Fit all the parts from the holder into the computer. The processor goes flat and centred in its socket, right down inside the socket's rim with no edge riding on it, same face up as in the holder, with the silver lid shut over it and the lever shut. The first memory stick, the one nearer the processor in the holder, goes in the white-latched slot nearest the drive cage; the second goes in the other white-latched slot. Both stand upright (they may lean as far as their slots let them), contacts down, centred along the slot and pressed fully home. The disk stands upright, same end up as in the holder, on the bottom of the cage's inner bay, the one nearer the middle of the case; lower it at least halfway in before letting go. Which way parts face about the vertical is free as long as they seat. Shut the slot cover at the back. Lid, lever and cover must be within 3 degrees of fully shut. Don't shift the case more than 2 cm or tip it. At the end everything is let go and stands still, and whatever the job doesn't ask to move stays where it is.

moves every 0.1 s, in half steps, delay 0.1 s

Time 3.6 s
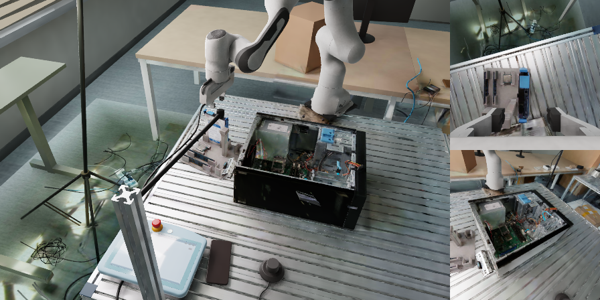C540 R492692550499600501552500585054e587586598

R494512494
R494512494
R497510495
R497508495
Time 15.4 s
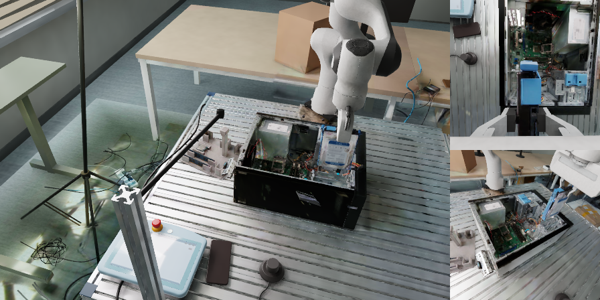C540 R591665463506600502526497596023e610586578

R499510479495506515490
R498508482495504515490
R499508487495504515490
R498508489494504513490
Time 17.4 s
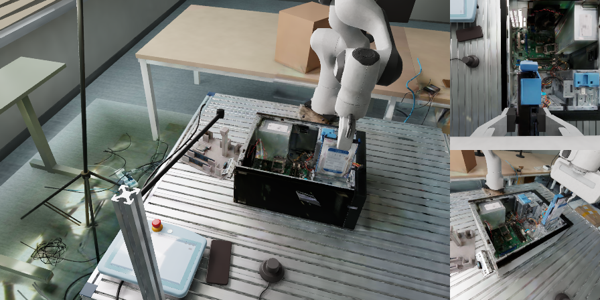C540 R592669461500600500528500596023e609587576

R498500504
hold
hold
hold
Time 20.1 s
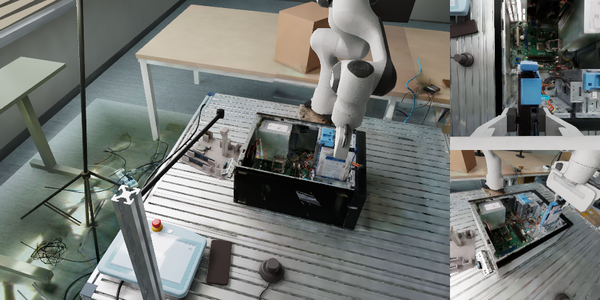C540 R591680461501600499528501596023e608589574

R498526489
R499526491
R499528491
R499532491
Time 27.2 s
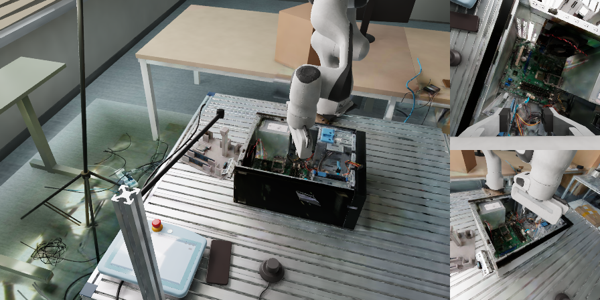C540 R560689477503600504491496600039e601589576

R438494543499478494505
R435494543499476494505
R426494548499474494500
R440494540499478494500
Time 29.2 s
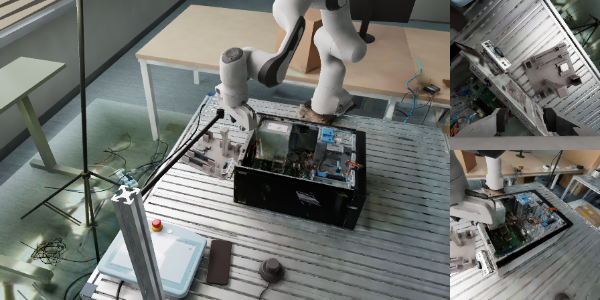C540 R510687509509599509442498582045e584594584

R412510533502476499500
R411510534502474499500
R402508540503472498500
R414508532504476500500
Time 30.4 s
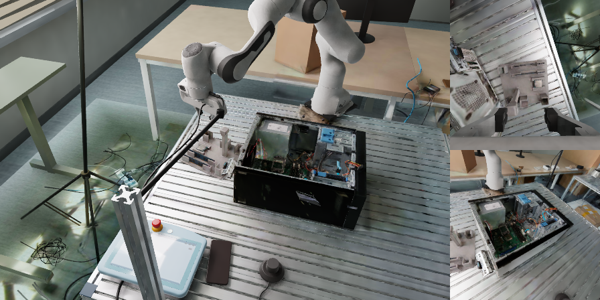C540 R480691526511599513420501560048e569606586

R440560532503482501500
R451572528504488502500
R457586529502490503500
R462574522500492504500
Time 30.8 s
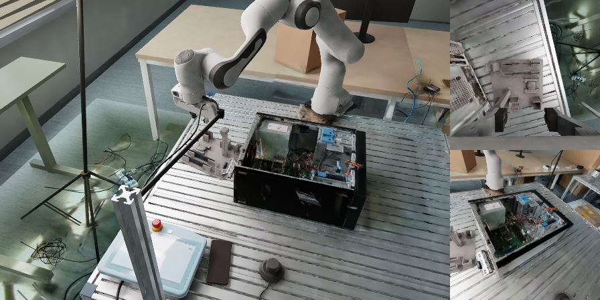C540 R475700530512598514417502556048e564612586

R468580520500492504500
R475584520501492506500
R479590520500492507500
R483578518500492507500
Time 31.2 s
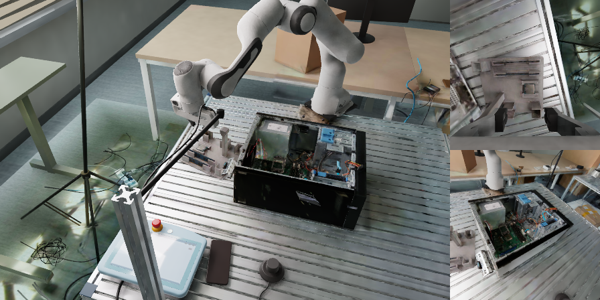C540 R474711532513598514417503556048e562616585

R486572518500492507505e489524493
R486562518501492506505e491522494
R486554516501492506500
R489548512500492504500
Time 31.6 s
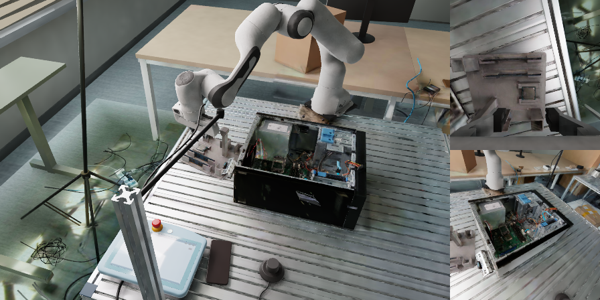C540 R474720534512598515417502556051e560619585

R488542507499492506500
R488536507499492506500
R488532507499492506500
R488530507499492506500
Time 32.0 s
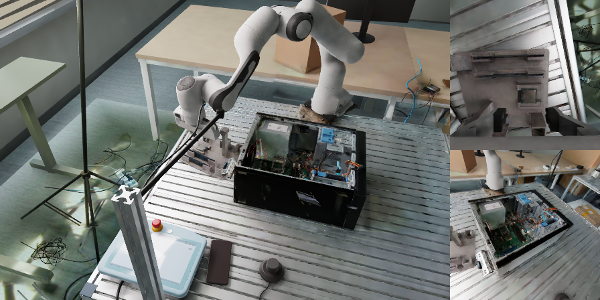C540 R474725535512598515417502556051e559621584

R488530507499492506500
R486530508499492506500
R486526508499494506500
R485522507499494506500
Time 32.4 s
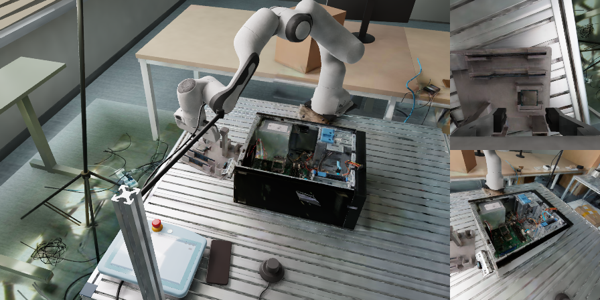C540 R475728535512598515417502556051e559622584

R485516507500492504500
R486514504500492504500
R486512504499492506500
R486512504499492506500
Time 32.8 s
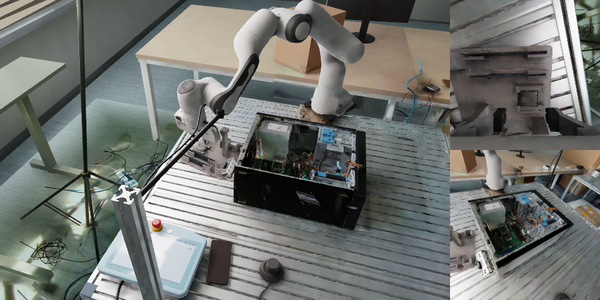C540 R475729535512598514417502555051e559622584

R487510506500494504500
R492508505
R495504503
hold
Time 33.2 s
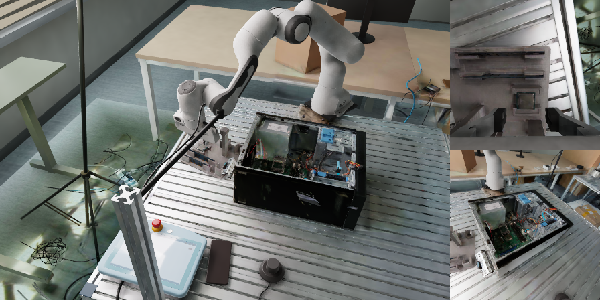C540 R473730536510598515415501553051e558623584

hold
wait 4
R498516501
R498530501
R499540503
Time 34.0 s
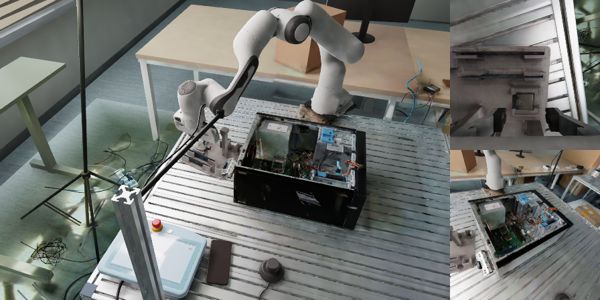C540 R473730536510598515415500553051e558623584

R501544502
R501540502
R501532502
R498526501
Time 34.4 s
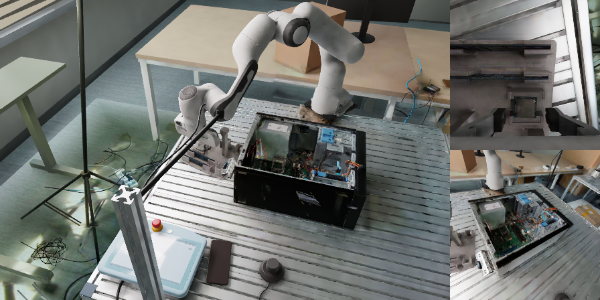C540 R474737537510598515415500553051e557626583

R498518501
R500516500
R503516501
R504518502
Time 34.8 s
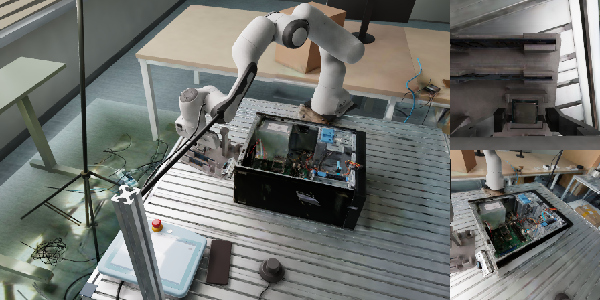C540 R474739537510598515415500553051e557627583

R504514502
R504510502
R504506502
R503504501
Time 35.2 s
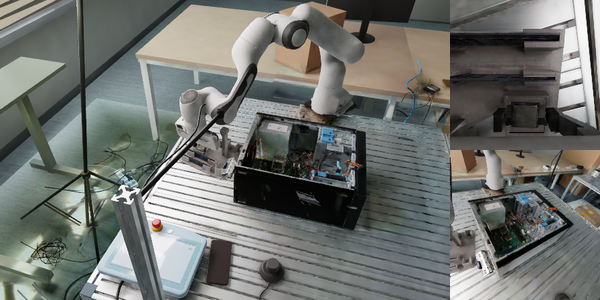C540 R474740537510598515415500553051e556628583

R503504501
R503504501
R503504501
R503504501
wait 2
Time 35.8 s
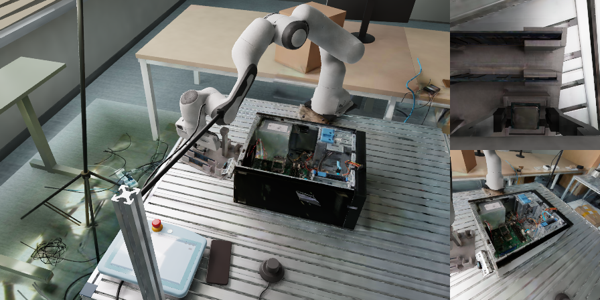C540 R474741537510598515415500553051e556628583

hold
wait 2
R501498502500502500475
R501498502500502500475
R501498502500502500487
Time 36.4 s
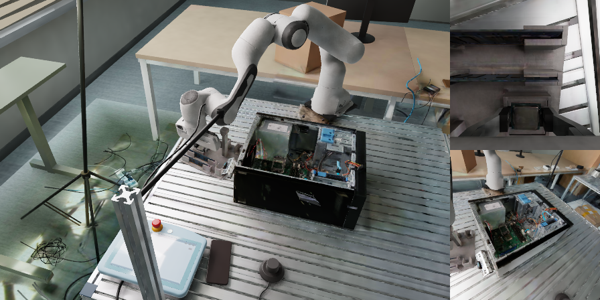C540 R474741537510598515415500553038e556628583

R501498502500500500490
R501498502500500500490
R503498501500500500490
R501484497
R500470496
R495432492
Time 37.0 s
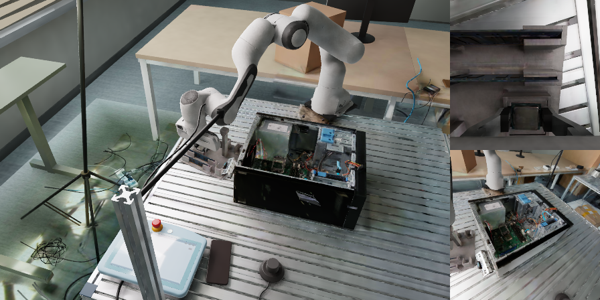C540 R474741537509598515416500554037e557627583

R493396485
R493362481
R495340477
R498332473
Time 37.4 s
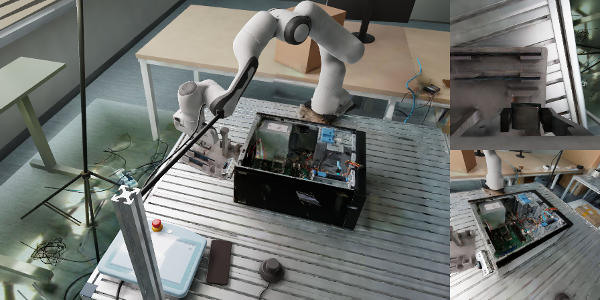C540 R471725536507599515416498554037e559621584

R498334471
R516346462
R533356454497498495490
R557394448495496496490
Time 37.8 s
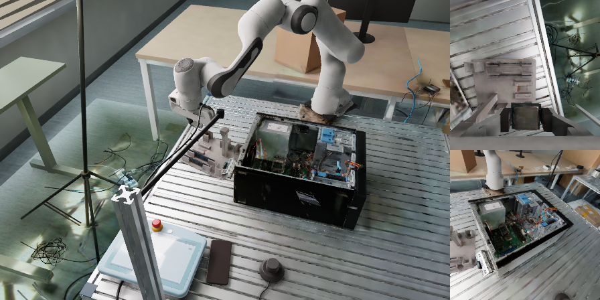C540 R471701532506599516415497553037e564612585

R577426445492494498490
R593452449490492499490
R579474465491494496490
R583484470492494498490
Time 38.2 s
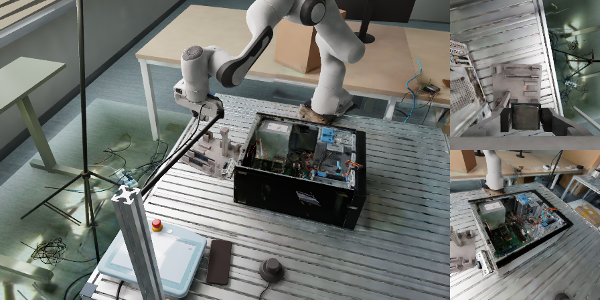C540 R478692524504599514414496550037e569606585

R587490470490494499490
R594494463488494500490
R581492471490496499490
R585490471490496499490
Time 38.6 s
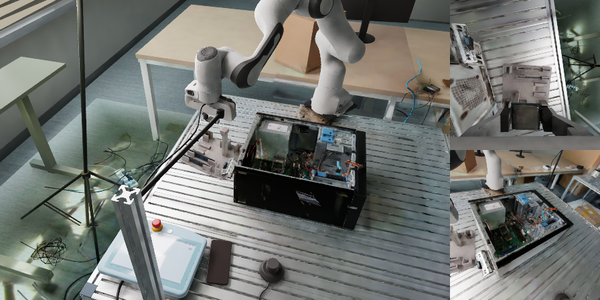C540 R490692519501599511412496546036e576599586

R589488468490496499490
R594488463488494500490
R580488469490496499490
R583488470490496499490
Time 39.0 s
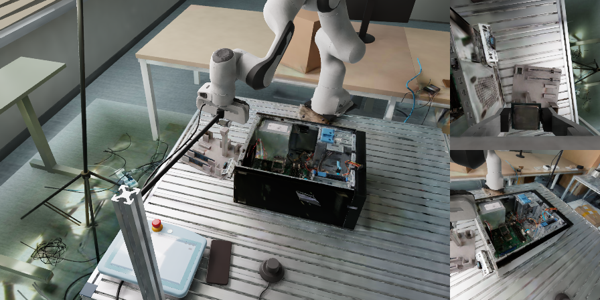C540 R501692514498600508410495543036e581594587

R586488468488496500490
R593490464488494500490
R578490470490496499490
R581488471490496499490
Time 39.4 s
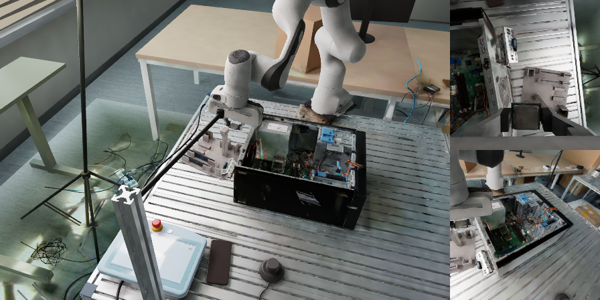C540 R510692509496600505409494541036e586591587

R584488469491496501490
R591488465489496502490
R576488471491496501490
R578488470491496501490
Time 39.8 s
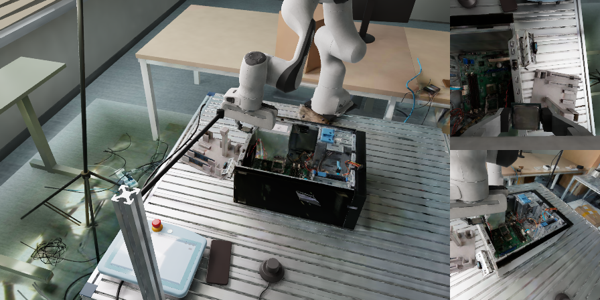C540 R523692503493600501408493537036e591588588

R580488469491496501490
R587490465491494501490
R571490475493496500490
R575490472494496501490
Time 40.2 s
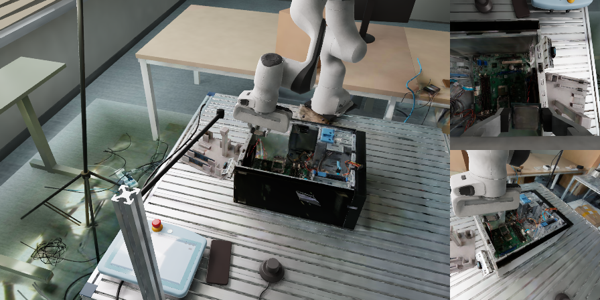C540 R534692498492600497406493534036e596586588

R576488471492496503490
R585490466492494505490
R569490474493496504490
R561512476495496503490
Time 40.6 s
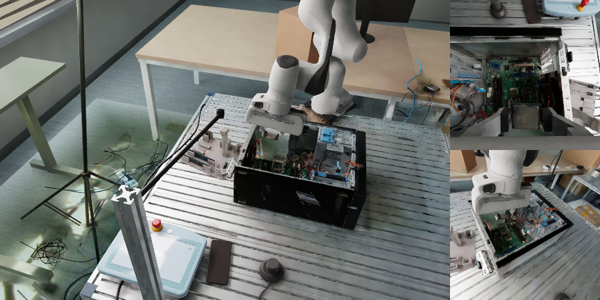C540 R545692493490599493406493532036e599584587

R551534480496496505490
R547552480496496505490
R533572482
R517588485
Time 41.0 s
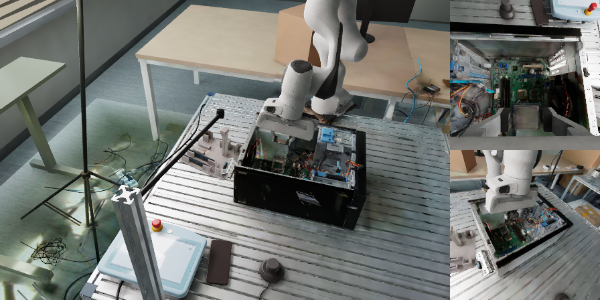C540 R553697491487599491405491530036e600585586

R499600487
R490580487
R487582487
R489582486
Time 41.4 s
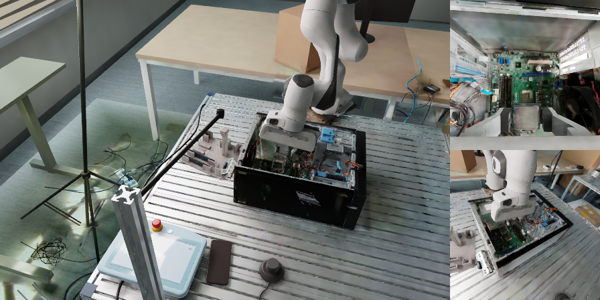C540 R554710492488599491405491530036e596589581

R488590481
R488572481
R485574479
R482570478
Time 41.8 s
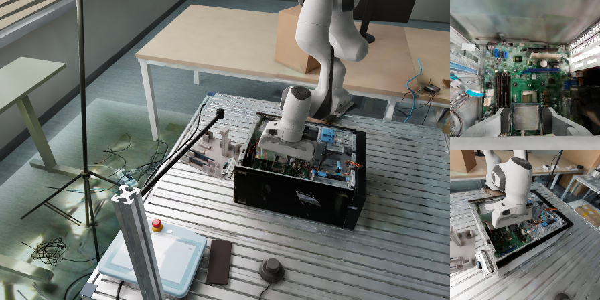C540 R554721492489599491405492530036e592594576

R480566479
R480562479
R475550483
R470536486
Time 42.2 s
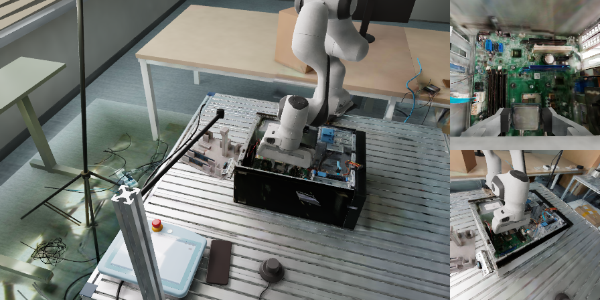C540 R554730492489599491405492530036e589599572

R467526488
R467520488
R469516488
R475520490
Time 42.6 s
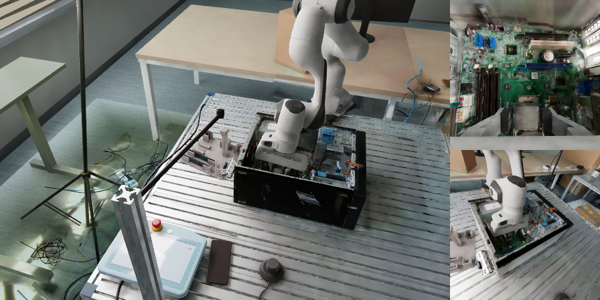C540 R551733492488599491405492531036e587601570

R480522491
R483524492
R485520491
R484516489
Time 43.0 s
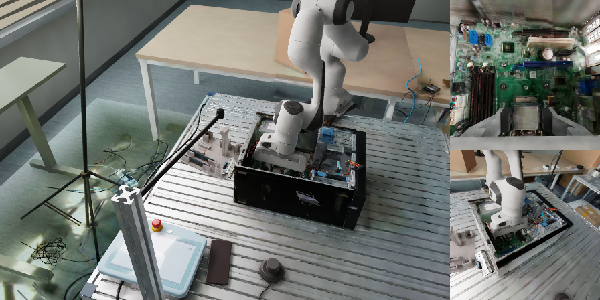C540 R551734493489599491405492530036e586602570

R485510488
R484508486
R484506486
R484506486
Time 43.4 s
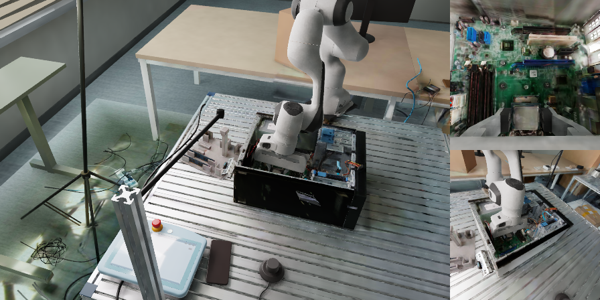C540 R550735493489599491405492530036e586603569

R485508488
R490508492
R497506495
hold
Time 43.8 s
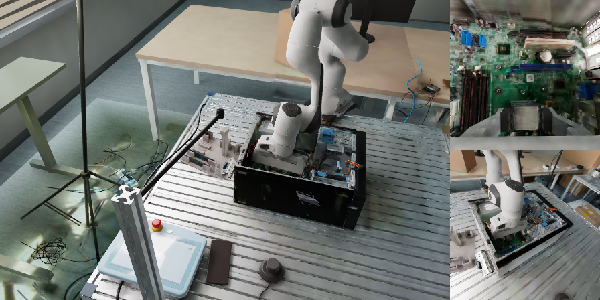C540 R548736492488599490405491531036e585604568

hold
R501496502
R499496503
R499496503
R499496503
R500496504
R500496504
R500496504
R502496503
R502496503
R502496503
R502496503
R502496503
R502496503
R502498503
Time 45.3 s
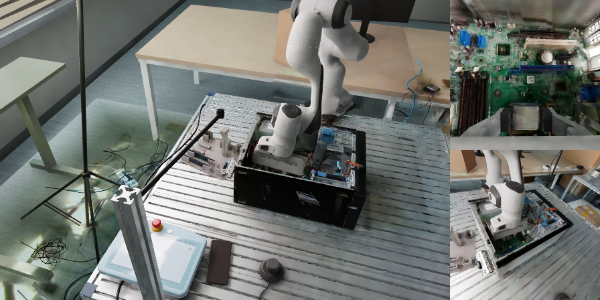C540 R548736491488599490405491530036e585604568

R502498503
R502500503
hold
hold
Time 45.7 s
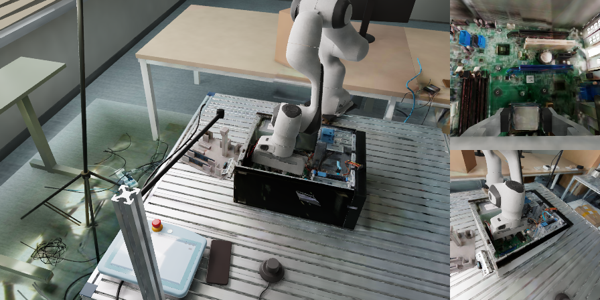C540 R548736492488599491405491530036e585604568

R500504500
R497508499
R496510498
R496512498
R496516498
R496518498
R497520499
R496522498
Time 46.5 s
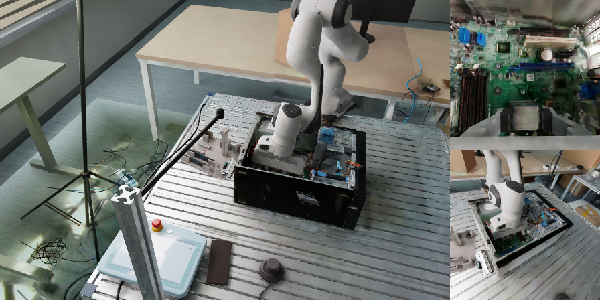C540 R549737492488599491405491530036e585604568

R498520497
R497518495
R496518493
R496518490
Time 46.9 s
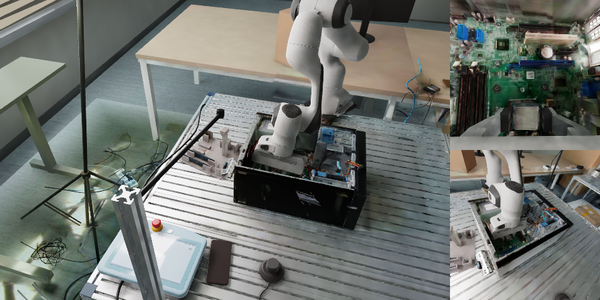C540 R549737493488599492405491530036e585604568

R496516490
R496516490
R495512489
R495508489
R495504492
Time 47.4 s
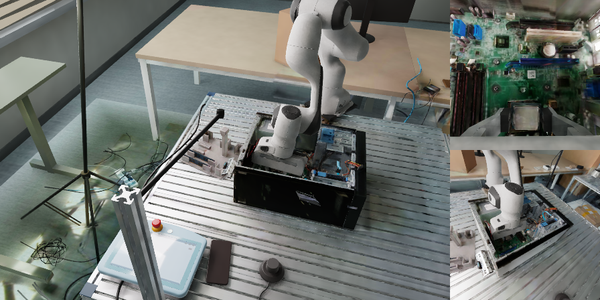C540 R549739493488599491405491530036e585605567

R497504495
R499504498
R500504500
R501504502
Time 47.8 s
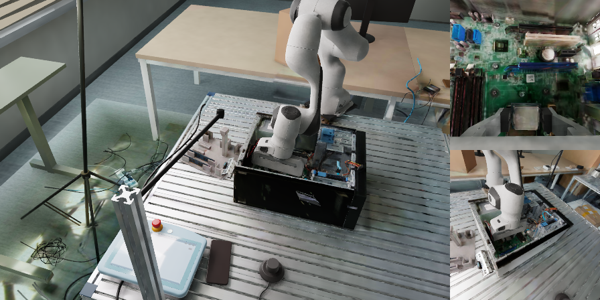C540 R548739492488599491405491530036e585605567

R501504502
R505506504502498496490
R509508506504498495490
R511508510505498492490
R516510514506498491490
R519510516510498489490
R523512521510496486490
R527512525512496485490
R530514529513496483490
R530514529513496483490
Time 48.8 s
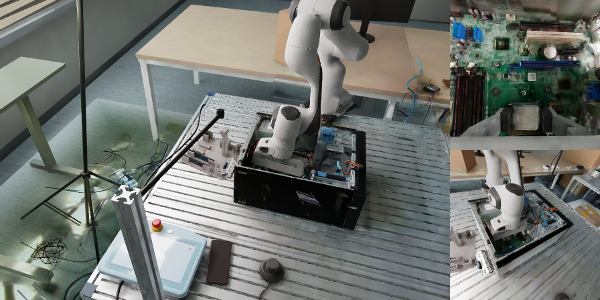C540 R549739492490599493405492530036e584605568

R531516530513496483490
R531516530513496483490
R533516531513496483490
R532516529511496484490
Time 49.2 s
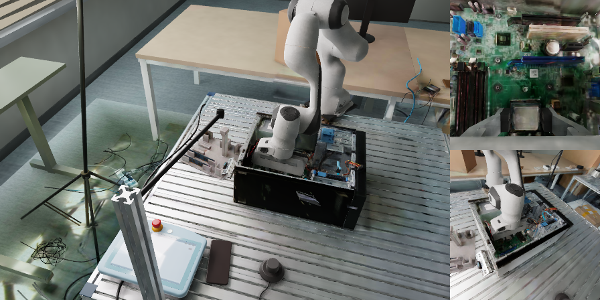C540 R550739493492600495405493529036e583605569

R531516528509496485490
R533516527509496485490
R532514525508496486490
R532514525508496486490
R532514525508496486490
R532514525508498486490
R532514525508498486490
R518508514508498486490
R507500503508498486490
R507500503508498486514
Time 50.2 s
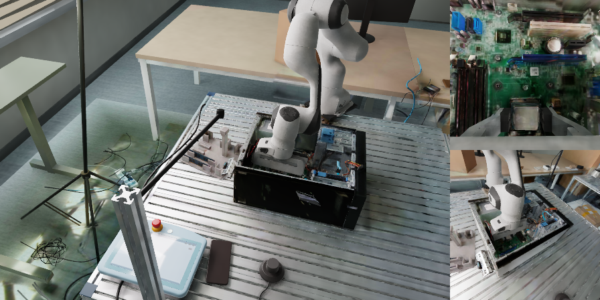C540 R550739494492600496404494529036e583605569

R507500503506496487511
R508500505504496488509
R511498503503498489500
R511498503503498489500
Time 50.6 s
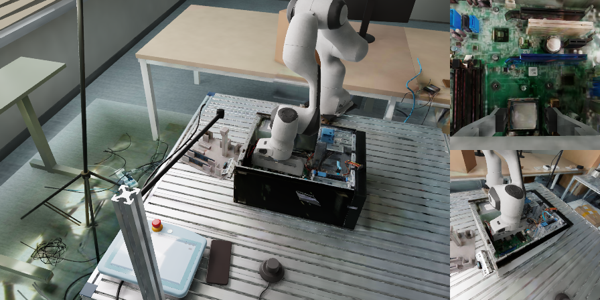C540 R549739494493600498404494529047e582606569

R513498502503498489500
R514488500503498489500
R516476499503498489500
R523458507510498486493
R528440515520498483493
R532438532524498482493
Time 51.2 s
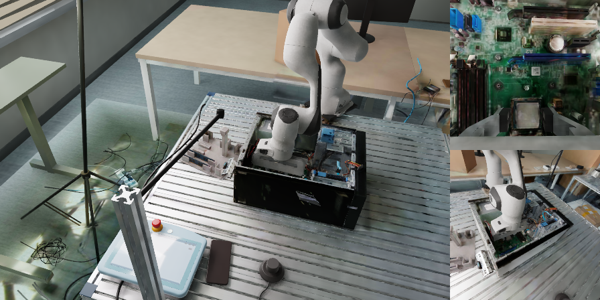C540 R551739494496600502404495529036e583605569

R534440543524498482495
R534448547523498484500
R530458540515498486506
R529466539512496485494
